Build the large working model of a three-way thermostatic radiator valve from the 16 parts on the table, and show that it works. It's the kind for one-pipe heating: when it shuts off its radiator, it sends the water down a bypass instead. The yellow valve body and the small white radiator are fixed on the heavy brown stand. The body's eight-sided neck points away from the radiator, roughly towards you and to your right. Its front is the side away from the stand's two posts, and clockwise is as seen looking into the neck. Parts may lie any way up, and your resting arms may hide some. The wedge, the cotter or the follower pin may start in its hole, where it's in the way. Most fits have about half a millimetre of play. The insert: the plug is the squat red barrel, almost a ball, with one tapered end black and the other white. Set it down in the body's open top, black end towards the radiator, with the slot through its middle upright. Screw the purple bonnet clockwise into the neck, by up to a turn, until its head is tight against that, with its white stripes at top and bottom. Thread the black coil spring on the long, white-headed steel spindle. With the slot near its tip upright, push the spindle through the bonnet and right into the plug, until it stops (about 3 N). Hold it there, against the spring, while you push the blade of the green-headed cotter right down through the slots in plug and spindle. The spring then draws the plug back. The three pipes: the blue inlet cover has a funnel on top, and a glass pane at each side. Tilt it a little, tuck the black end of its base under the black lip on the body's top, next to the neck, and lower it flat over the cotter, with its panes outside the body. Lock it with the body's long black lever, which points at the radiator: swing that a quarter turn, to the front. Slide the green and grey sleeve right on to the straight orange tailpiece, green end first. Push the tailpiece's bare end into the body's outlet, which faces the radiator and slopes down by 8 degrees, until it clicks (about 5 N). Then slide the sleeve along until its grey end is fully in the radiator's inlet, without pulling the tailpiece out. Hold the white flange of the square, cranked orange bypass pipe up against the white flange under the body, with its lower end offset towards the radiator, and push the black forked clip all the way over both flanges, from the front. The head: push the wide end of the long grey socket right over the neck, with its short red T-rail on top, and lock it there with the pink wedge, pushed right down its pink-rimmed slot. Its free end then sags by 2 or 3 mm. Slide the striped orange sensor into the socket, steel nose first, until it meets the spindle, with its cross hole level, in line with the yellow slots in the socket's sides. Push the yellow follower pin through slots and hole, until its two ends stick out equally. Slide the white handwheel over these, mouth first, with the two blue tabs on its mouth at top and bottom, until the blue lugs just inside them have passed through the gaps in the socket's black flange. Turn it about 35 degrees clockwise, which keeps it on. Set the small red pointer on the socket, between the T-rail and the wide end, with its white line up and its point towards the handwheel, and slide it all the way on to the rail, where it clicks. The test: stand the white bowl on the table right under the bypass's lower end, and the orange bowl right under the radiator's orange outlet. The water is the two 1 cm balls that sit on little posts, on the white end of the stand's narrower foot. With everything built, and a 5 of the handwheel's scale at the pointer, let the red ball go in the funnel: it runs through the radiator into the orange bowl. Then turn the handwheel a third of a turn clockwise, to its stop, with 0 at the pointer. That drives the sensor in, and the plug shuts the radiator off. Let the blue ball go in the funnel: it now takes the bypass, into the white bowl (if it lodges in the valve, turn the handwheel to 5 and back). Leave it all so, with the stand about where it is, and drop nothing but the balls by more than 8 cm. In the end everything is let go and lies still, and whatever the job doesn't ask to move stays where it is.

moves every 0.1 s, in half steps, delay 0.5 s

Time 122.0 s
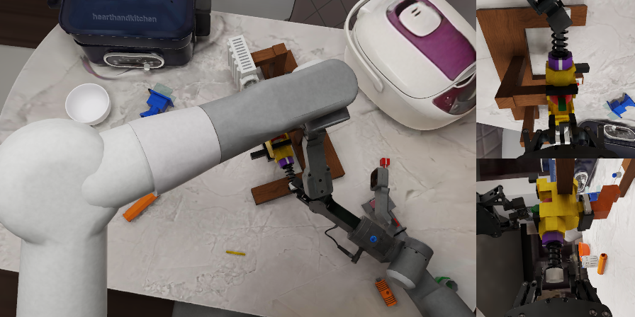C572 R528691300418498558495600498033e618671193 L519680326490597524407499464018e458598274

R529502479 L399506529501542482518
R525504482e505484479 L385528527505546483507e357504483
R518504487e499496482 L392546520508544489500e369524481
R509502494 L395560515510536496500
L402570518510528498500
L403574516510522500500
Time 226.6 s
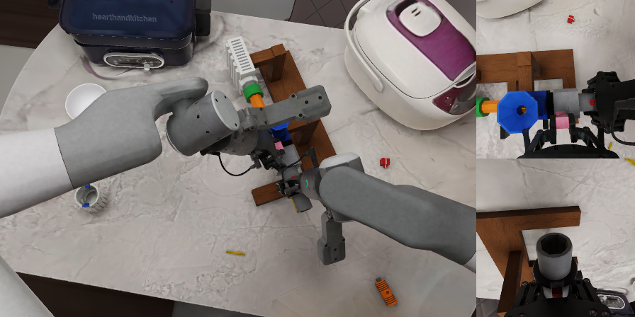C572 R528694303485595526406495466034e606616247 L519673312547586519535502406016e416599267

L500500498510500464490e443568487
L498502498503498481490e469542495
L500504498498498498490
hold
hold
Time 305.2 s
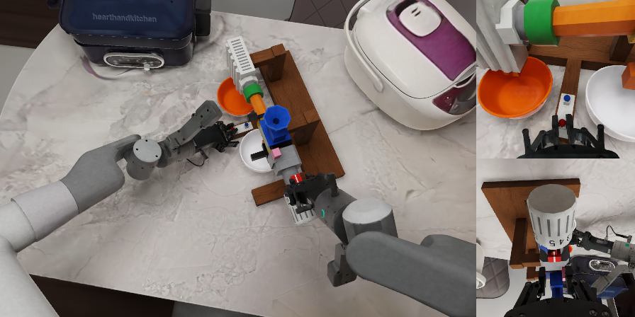C572 R530676298482586548406500466025e614612235 L496727344570550550558501418010e396657262

L534376472496510511492e493472497
L534376474496512511492e501478506
L535370476497512507492
L535366478499512506492
L543366477499514506492
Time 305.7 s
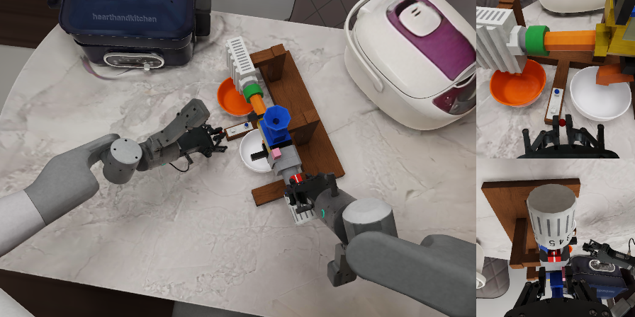C572 R530676298482586548406500466025e614612235 L491710335570556546555499417009e389649255

L551368477497514507492
L573404488497512509492
L595436499500512510492e579470574
L583484501502510510492
L564510508503506506492
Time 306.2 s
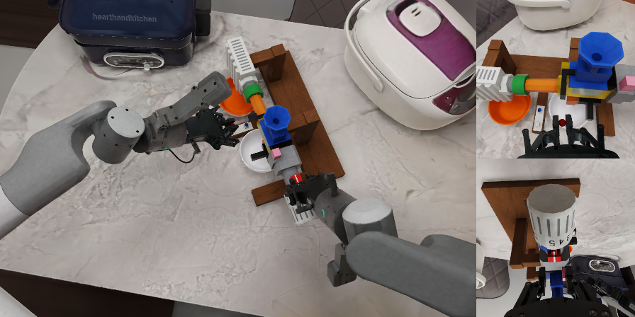C572 R530676298482586548406500466025e614612235 L499681328568564535547498412009e391641259

L530516507
L512506500e509490505
Le500490498
hold
hold
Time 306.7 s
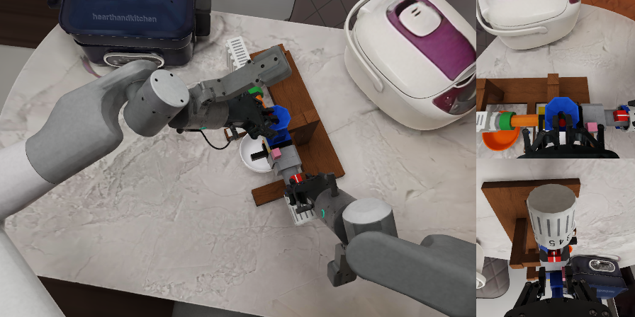C572 R530676298482586548406500466025e614612235 L518666326566570528539500408009e404634272

hold
L498498502500500500514
L498500500500500500513
L498500500500500500510
hold
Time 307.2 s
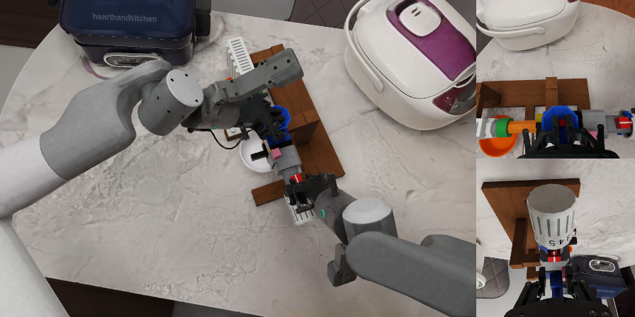C572 R530676298482586548406500466025e614612235 L520667326565571527538500408009e407633274

hold
hold
hold
hold
hold
hold
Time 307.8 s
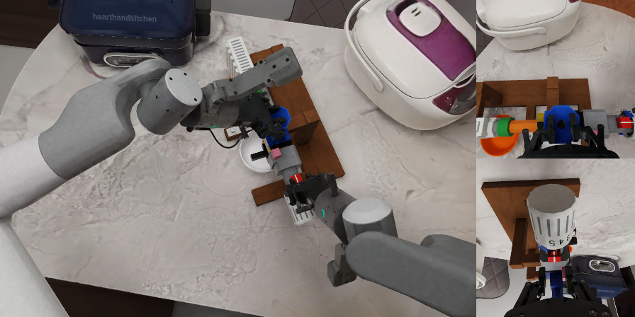C572 R530676298482586548406500466025e614612235 L519666326565571527538500408020e407633274

hold
R505502505502502514540 L487486494
R510502511504504526540 L472474488
R519506517511508543533 L435488486494500501500
R520508525518510558514 L406510485488500504500e441484449
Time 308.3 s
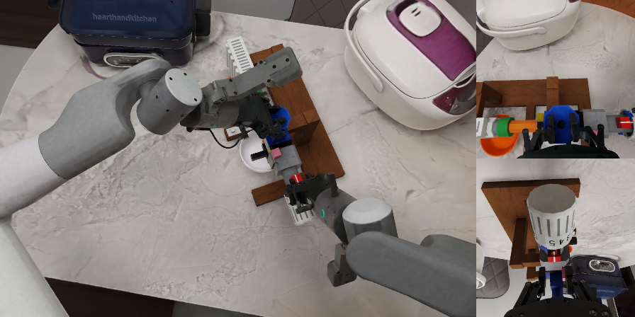C572 R530676298482586548406500466025e615613233 L519667326565571527538500408020e406633273

R522512521520512562505 L405550501487498506500e450492455
R519514515524512559500 L421574513487498508500
R515516504528510558500 L443596522487498510500
R516518497527510556500 L458604529492498511500
R519520483523510553500 L479608532494500511500
